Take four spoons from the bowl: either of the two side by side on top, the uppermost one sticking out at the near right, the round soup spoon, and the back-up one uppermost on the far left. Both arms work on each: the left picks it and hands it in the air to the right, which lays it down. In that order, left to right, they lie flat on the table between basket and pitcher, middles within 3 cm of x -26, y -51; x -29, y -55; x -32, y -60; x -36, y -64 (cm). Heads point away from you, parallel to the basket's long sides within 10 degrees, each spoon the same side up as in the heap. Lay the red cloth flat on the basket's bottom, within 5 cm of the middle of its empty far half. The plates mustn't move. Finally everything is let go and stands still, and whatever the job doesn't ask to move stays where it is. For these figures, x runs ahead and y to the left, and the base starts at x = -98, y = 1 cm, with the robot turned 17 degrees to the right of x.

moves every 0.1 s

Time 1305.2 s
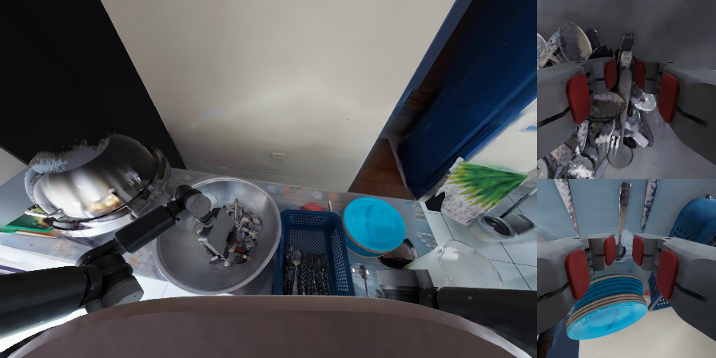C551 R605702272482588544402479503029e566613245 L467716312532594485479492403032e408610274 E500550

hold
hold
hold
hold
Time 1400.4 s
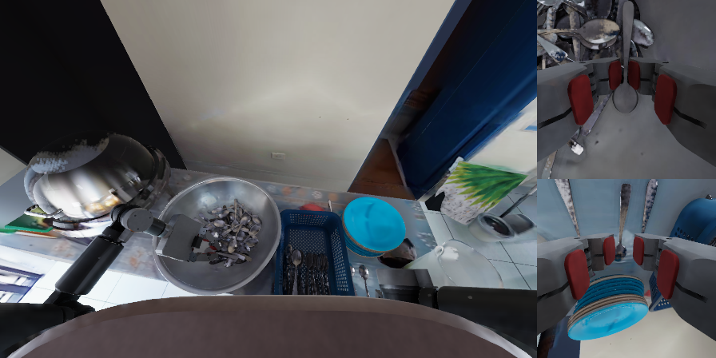C551 R605702271483588544402479504031e565613245 L440714314543590504479514403019e389622251 E500550

hold
hold
hold
hold
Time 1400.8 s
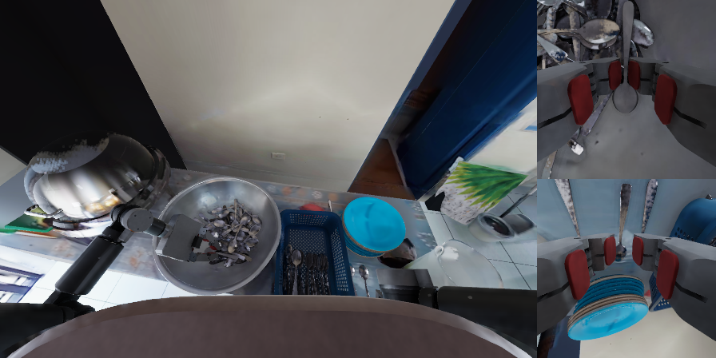C551 R605702271483588544402479504033e565613245 L440714314543590504479514403019e389622251 E500550

R500500500500500500505
hold
hold
hold
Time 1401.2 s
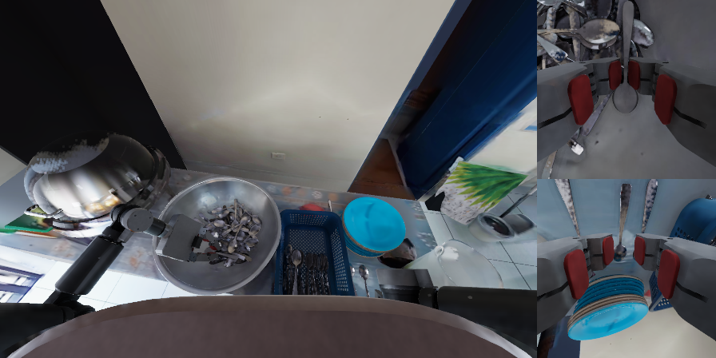C551 R605702271483588544402479504035e565613245 L440714314543590504479514403018e389622251 E500550

hold
hold
L499501500500500500505
R500500500500500500505 L500501500500500500505
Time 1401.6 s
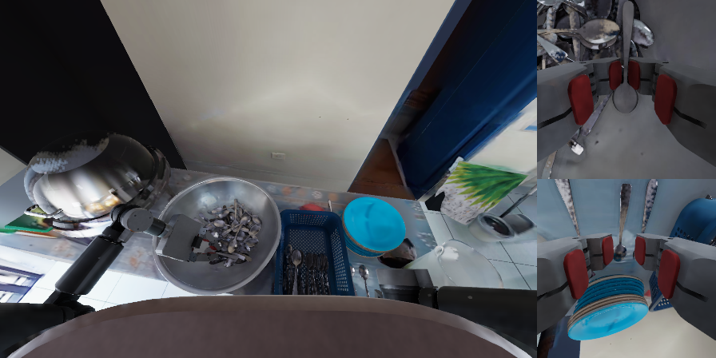C551 R605702271483588544402479504035e565613245 L440714314543590504479514403019e389622251 E500550

hold
hold
R500500500500500500505
hold
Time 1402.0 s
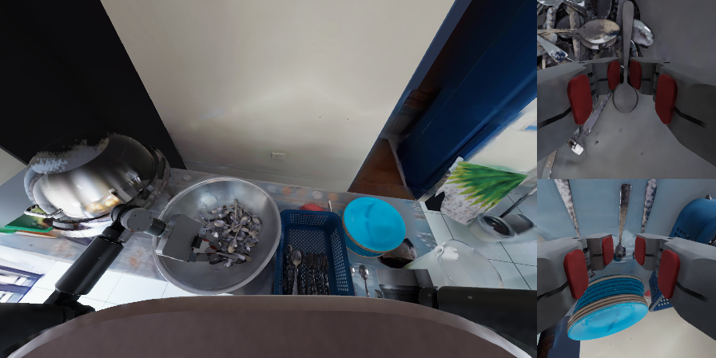C551 R605702271483588544402479504033e565613245 L440714314543590504479514403020e389622251 E500550

hold
R500501500500500500505
hold
hold
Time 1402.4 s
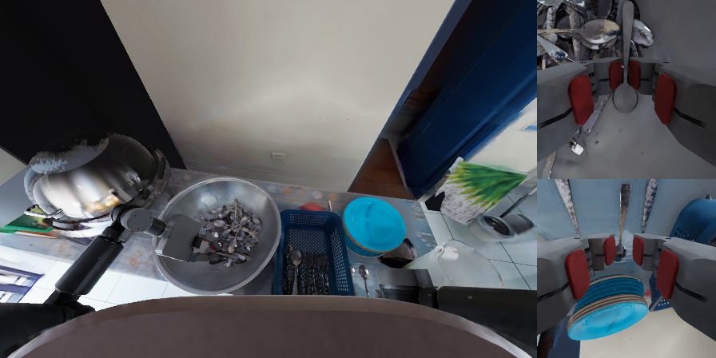C551 R605702271483588544402479504030e565613245 L440714314543590504479514403020e389622251 E500550

hold
L500500500500500499506
hold
hold
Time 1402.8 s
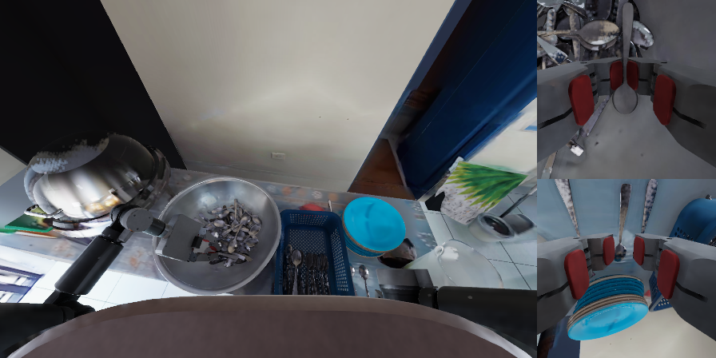C551 R605702271483588544402479504033e565613245 L440713314544590504479514403017e389622251 E500550

hold
hold
hold
R500500500500500500505
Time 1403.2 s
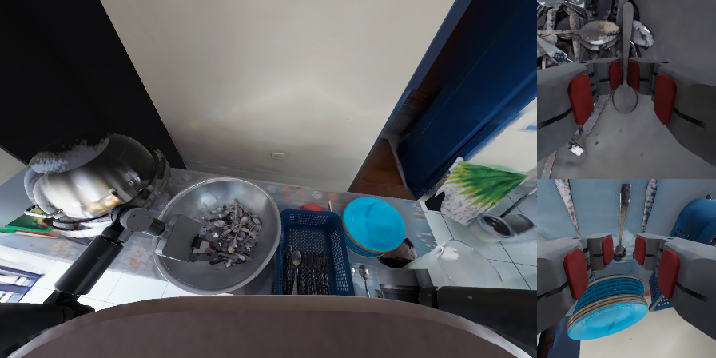C551 R605702271483588544402479504035e565613245 L440713314544590504479514403021e389622251 E500550

hold
hold
R500500500500500500506
L500500500500500500505
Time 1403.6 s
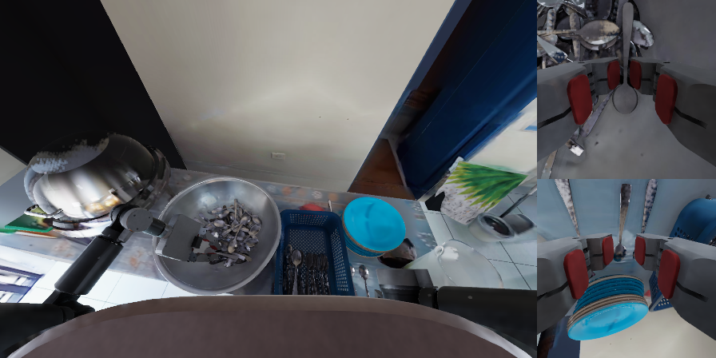C551 R605702271483588544402479504033e565613245 L440713314544590504479514403022e389622251 E500550

hold
hold
hold
hold
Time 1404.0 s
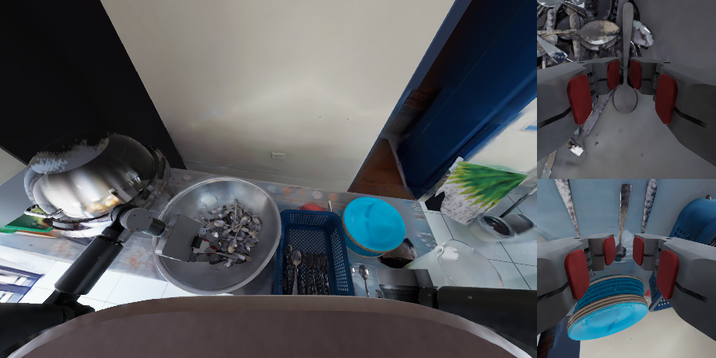C551 R605702271483588544402479504032e565613245 L440713314544590504479514403021e389622251 E500550

hold
hold
L499501500500500500505
hold
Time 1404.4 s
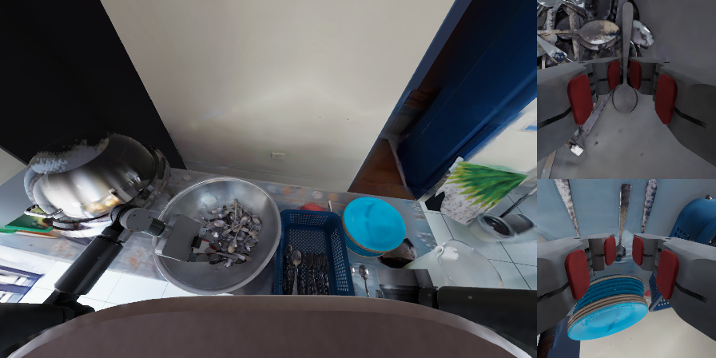C551 R605702271483588544402479504029e565613245 L440713314544590503479514403022e389622251 E500550

R500501500500500500507
hold
hold
R500500500500500500506
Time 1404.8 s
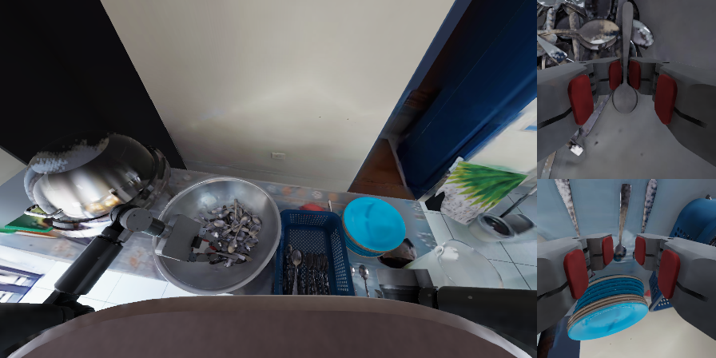C551 R605702271483588544402479504036e565613245 L440714314544590503479514403020e389622251 E500550

hold
L500500500500500500505
hold
hold
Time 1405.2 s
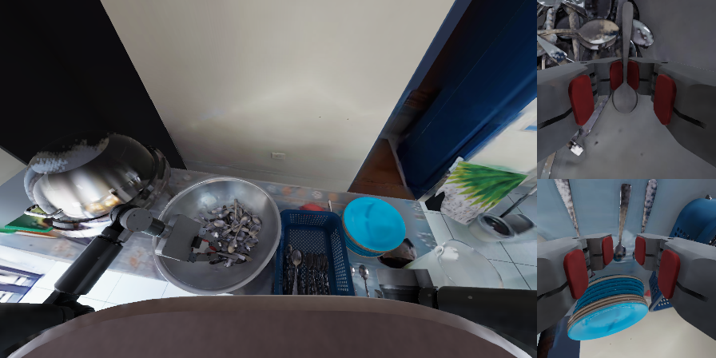C551 R605702271483588544402479504034e565613245 L440714314544590504479514403018e389622251 E500550

hold
hold
hold
hold
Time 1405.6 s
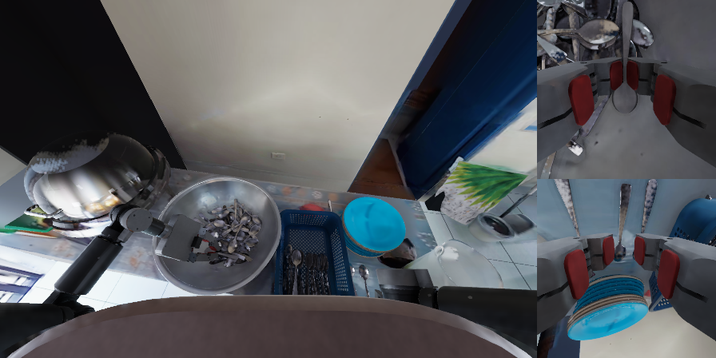C551 R605702271483588544402479504034e565613245 L440714314544590503479514403017e389622251 E500550

hold
R500501500500500500506
hold
L500501500
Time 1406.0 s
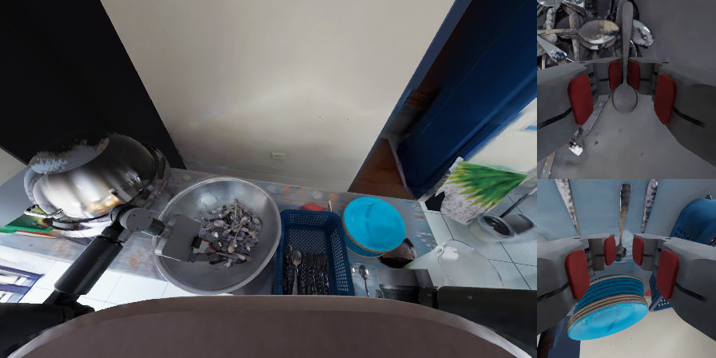C551 R605702271483588544402479504033e565613245 L440714314544590504479514403021e389622251 E500550

R500500500500500500505 L501503500
L501503500
L500503500
L500502500500500501505
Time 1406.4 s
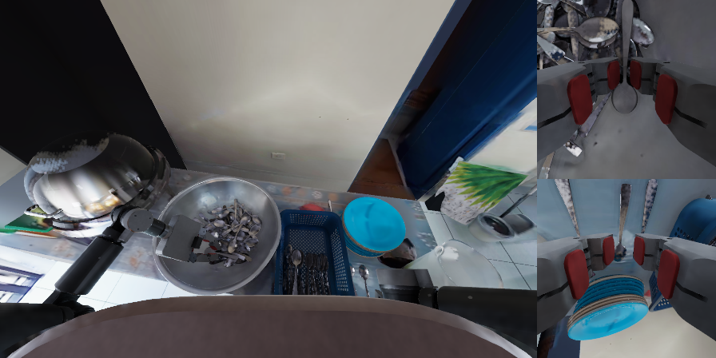C551 R605702271483588544402479504035e565613245 L440715314544590504479514403022e389622251 E500550

L500502500
L501503500
L500503500
R500500500500500500507 L500503500
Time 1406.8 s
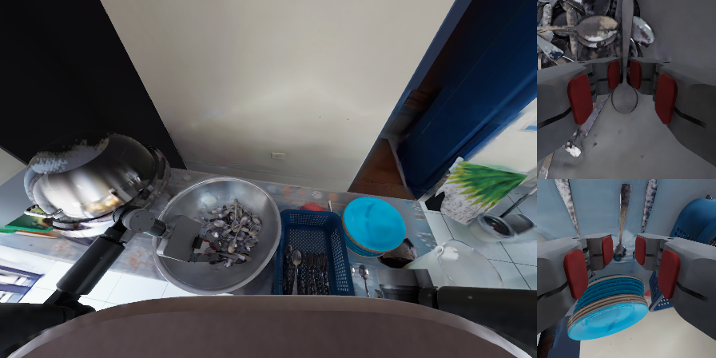C551 R605702271483588544402479504037e565613245 L440715314543590504479514403022e389622251 E500550

hold
L500502500
R500501500500500500505 L500502500
L500503500
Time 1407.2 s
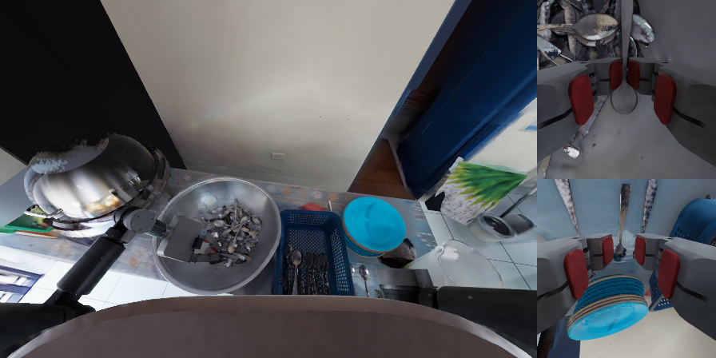C551 R605702271483588544402479504033e565613245 L440716314543590503479514403018e389622251 E500550

L500503499
L500502499
L500502500
L500502500
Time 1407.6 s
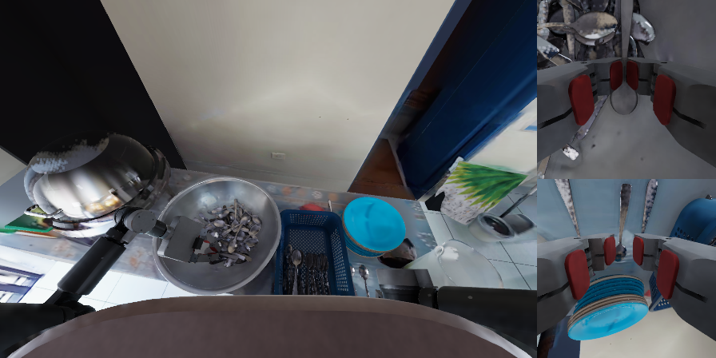C551 R605702271483588544402479504030e565613245 L440717314543590504479514403017e389622251 E500550

L501502500
L501503500
L500503500
L500503500
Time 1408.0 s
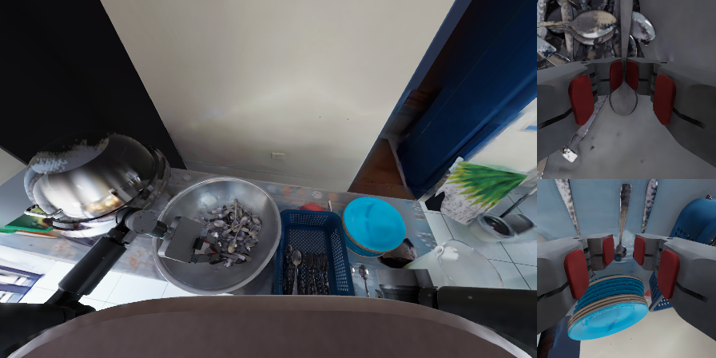C551 R605702271483588544402479504035e565613245 L440718314543590503479514403019e389622251 E500550

L500503500500500500506
L500503500
L500502500
L500502500
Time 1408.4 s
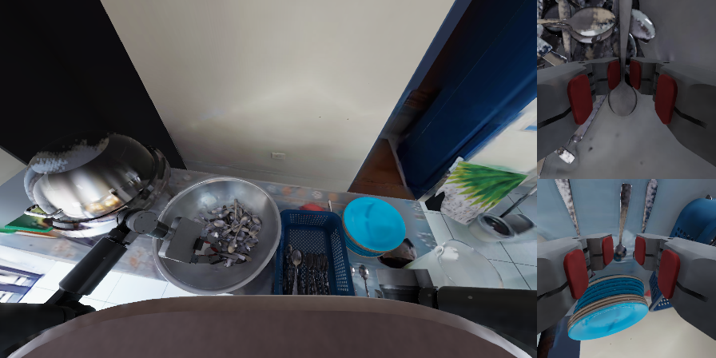C551 R605702271483588544402479504036e565613245 L440719314543590503479514403022e389622251 E500550

L500503500
L500503500
R500500500500500500507 L500503500
L500503500
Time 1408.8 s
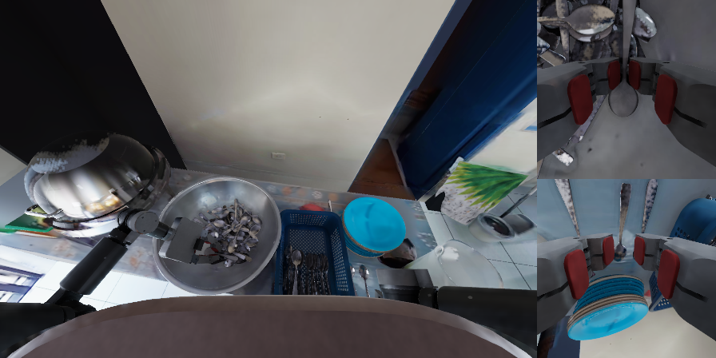C551 R605702271483588544402479504032e565613245 L440720314543590503480514403020e390622251 E500550

L500500500
R500500500500500500506 L500500500
hold
hold
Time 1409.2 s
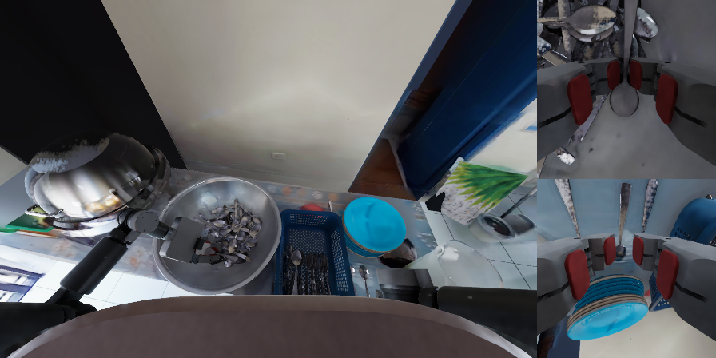C551 R605702271483588544402479504033e565613245 L440720314543590504479514403021e390622251 E500550

hold
hold
hold
hold
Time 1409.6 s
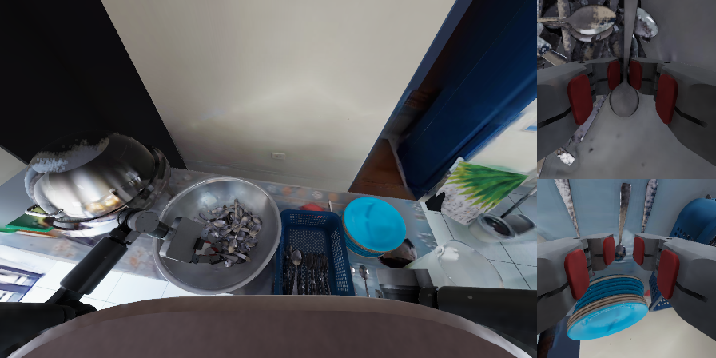C551 R605702271483588544402479504032e565613245 L440720314543590504479514403021e390622251 E500550

R500501500500500500505
hold
hold
R500500500500500500506
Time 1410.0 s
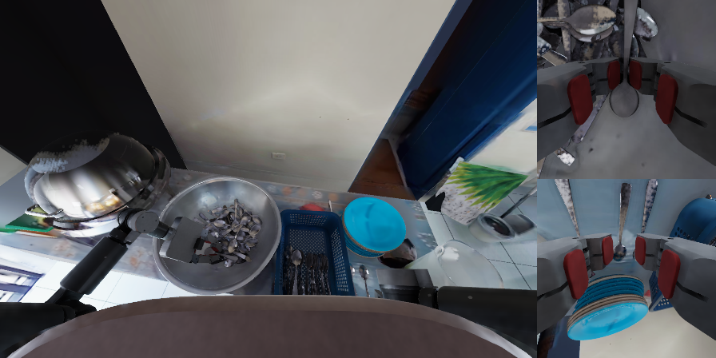C551 R605702271483588544402479504037e565613245 L440720314543590504479514403021e390622251 E500550

hold
hold
hold
hold
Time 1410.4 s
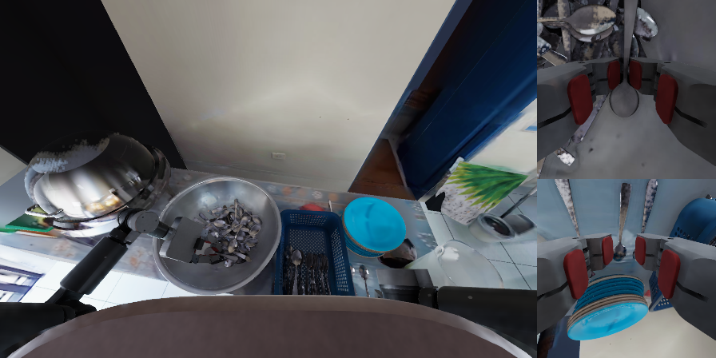C551 R605702271483588544402479504034e565613245 L440720314543590504479514403021e390622251 E500550

hold
hold
hold
hold
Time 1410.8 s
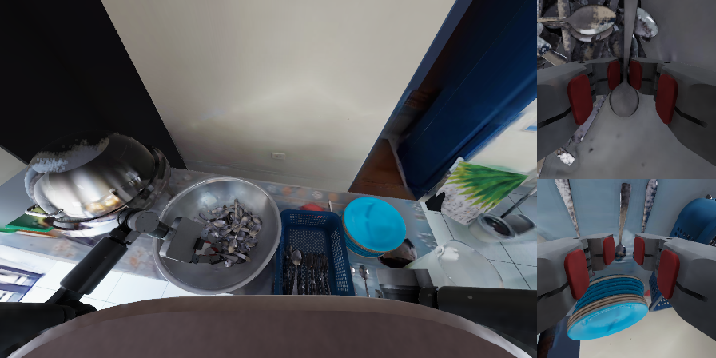C551 R605702271483588544402479504032e565613245 L440720314543590504479514403021e390622251 E500550

hold
R500500500500500500506
hold
hold
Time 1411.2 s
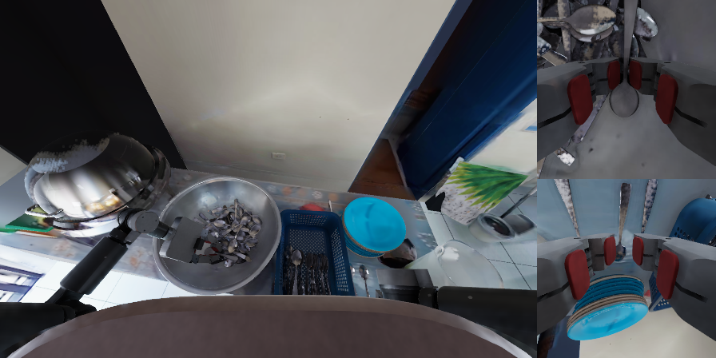C551 R605702271483588544402479504033e565613245 L440720314543590504479514403021e390622251 E500550

R500501500500500500505
hold
hold
hold
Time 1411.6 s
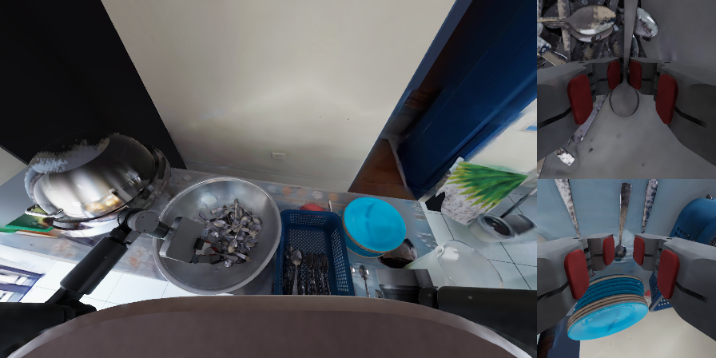C551 R605702271483588544402479504034e565613245 L440720314543590504479514403021e390622251 E500550

R500500500500500500505
hold
hold
R500500500500500500505
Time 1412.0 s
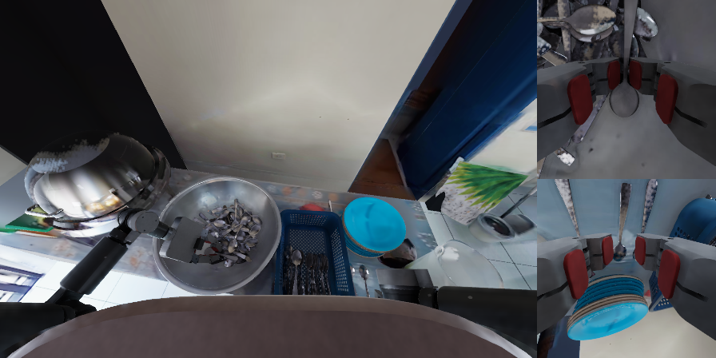C551 R605702271483588544402479504037e565613245 L440720314543590504479514403021e390622251 E500550

hold
hold
R500501500500500500506
hold
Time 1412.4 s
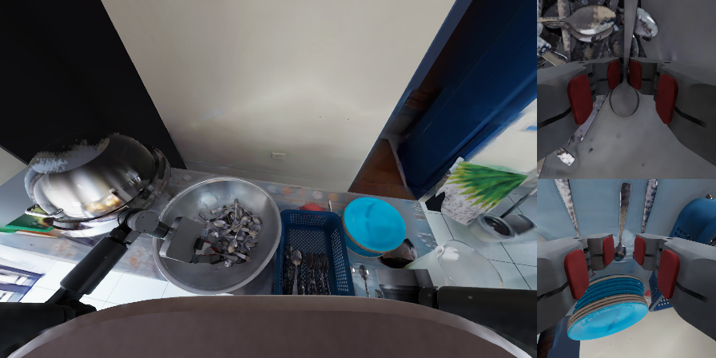C551 R605702271483588544402479504032e565613245 L440720314543590504479514403021e390622251 E500550

hold
R500500500500500500505
hold
L499500500
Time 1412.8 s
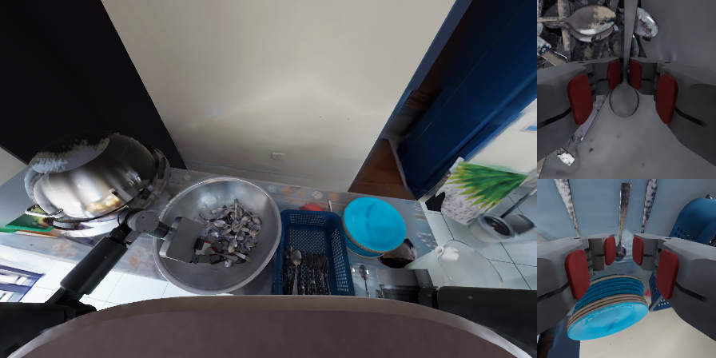C551 R605702271483588544402479504032e565613245 L440720314543590504479514403021e390622251 E500550

L499499500
L498500500
L497500501
L497500501
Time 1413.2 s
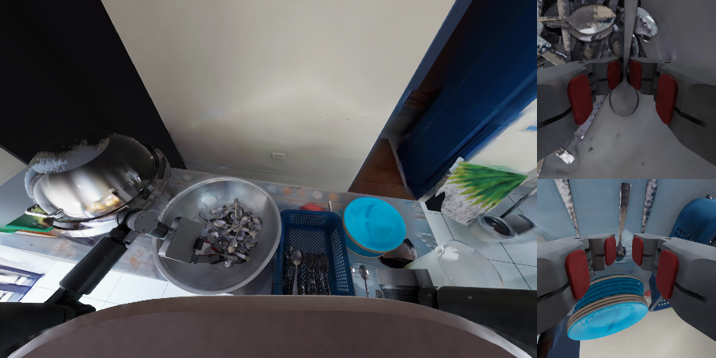C551 R605702271483588544402479504032e565613245 L440720314544590504479514403021e389622251 E500550

R500500500500500500508 L497500501
hold
L498500500
L498501500
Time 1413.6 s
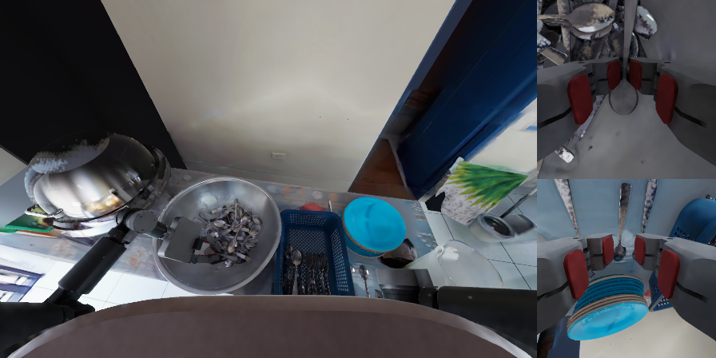C551 R605702271483588544402479504036e565613245 L439720314544590504479514403021e389622251 E500550

L497501501
L497500500
L497500500
R500501500500500500506 L498500500
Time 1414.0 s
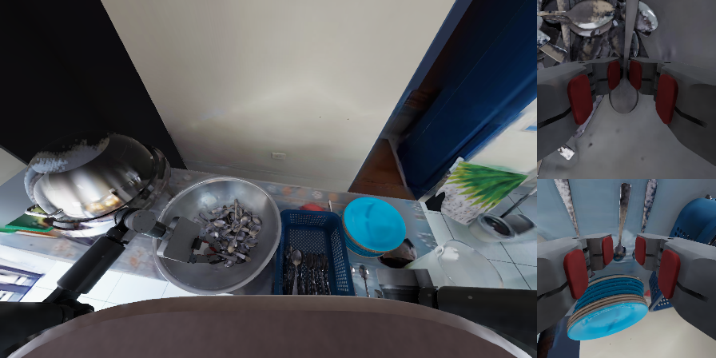C551 R605702271483588544402479504037e565613245 L438720315543590504479514403021e388622251 E500550

L498500501
L497501501
L497501501
L497500500
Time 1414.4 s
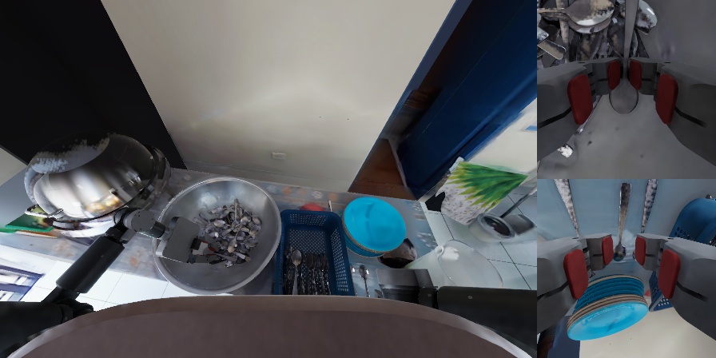C551 R605702271483588544402479504035e565613245 L437720314543590503479514403021e388622251 E500550

L498500500
L497500501
R500500500500500500505 L497500500
L497500501
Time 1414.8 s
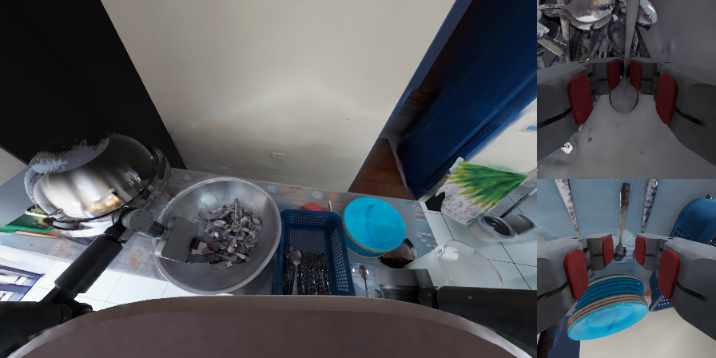C551 R605702271483588544402479504033e565613245 L436720315543590504479514403021e387621252 E500550

hold
L498501500
L498501500
L497500500
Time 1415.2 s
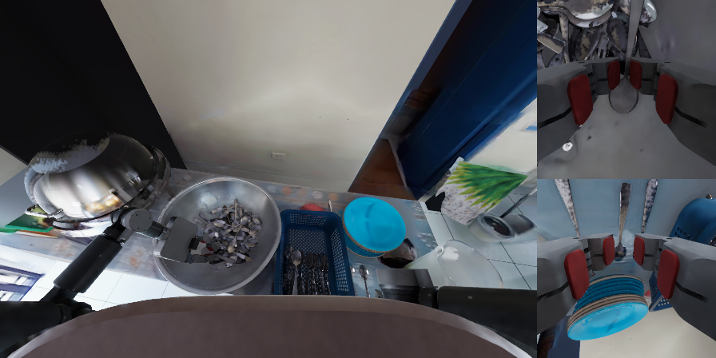C551 R605702271483588544402479504032e565613245 L435720315543590503479514403021e387621252 E500550

L497500501
R500500500500500500506 L497500501
R500500499 L498500500
L498500500
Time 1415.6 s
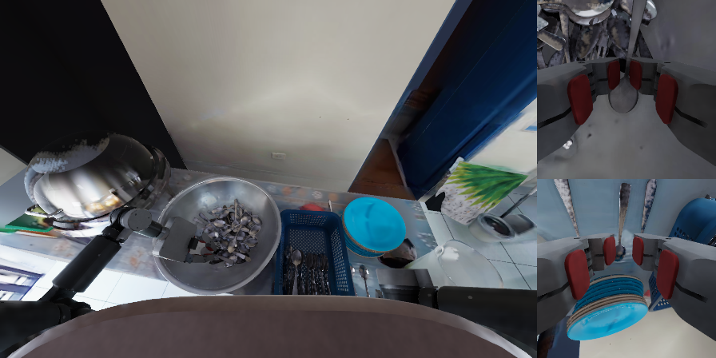C551 R605702271483588544402479504033e565613245 L434720315543590504479514403021e386621252 E500550

R500501500500500500505 L498500500
L497500501
L497500501
R501500500500500500506 L498500501
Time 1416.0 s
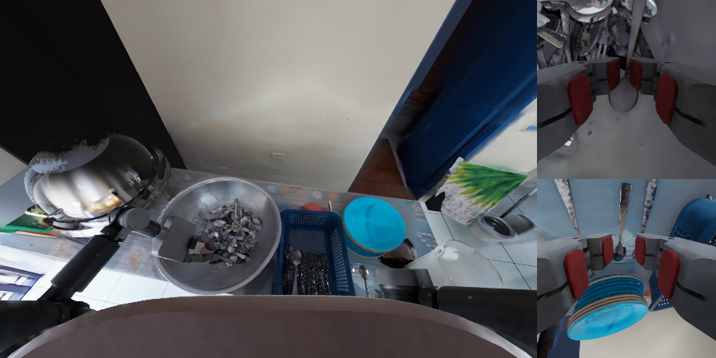C551 R605702272483588544402479504036e565613245 L433720315543590504479514403021e386621252 E500550

L498500500
L497500500
R500501500500500500505 L498501500
L498501500
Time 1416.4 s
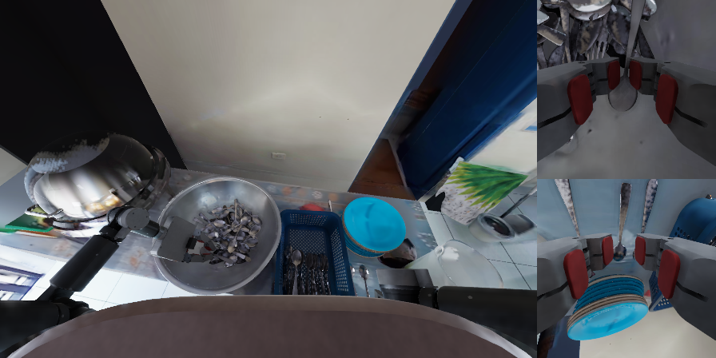C551 R605702272483588544402479504033e565613245 L432720315543590504479514403021e385621252 E500550

L498500500
L497500500
L497500501
L497500501
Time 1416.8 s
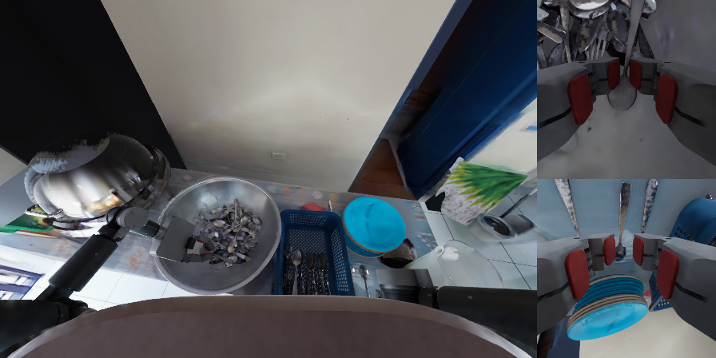C551 R605702272483588544402479504033e565613245 L431720315543590504479514403021e385621252 E500550

L497500500
hold
L498500500
L498500501
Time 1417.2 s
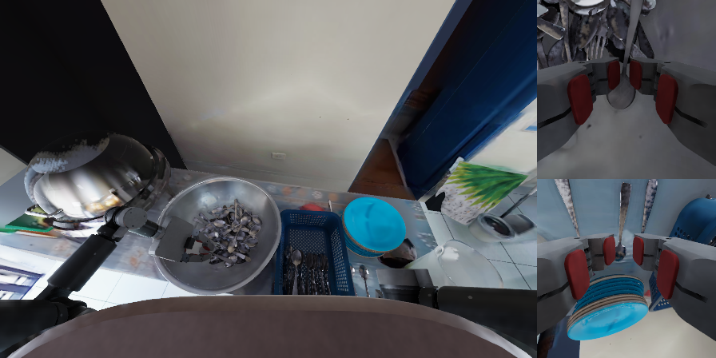C551 R605702272483588544402479504034e565613245 L430720315543590504479514403021e384620252 E500550

R500500500500500500506 L498501501
L497500501
L497500500
R499500500500500500507 L497500500
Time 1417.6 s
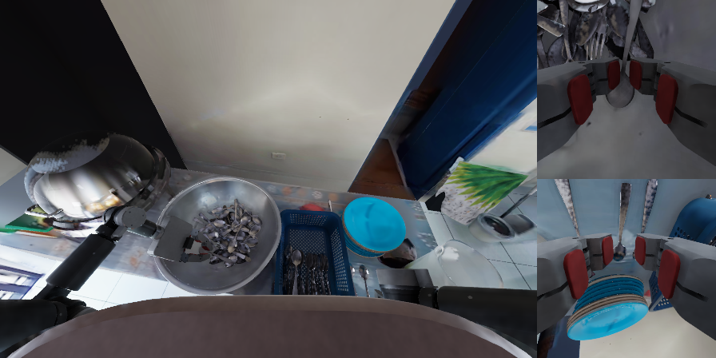C551 R605702272483588544402479504037e565613245 L429720315543590504479514403021e384620252 E500550

hold
L498500500
R500500500500500500506 L497500500
L497500501
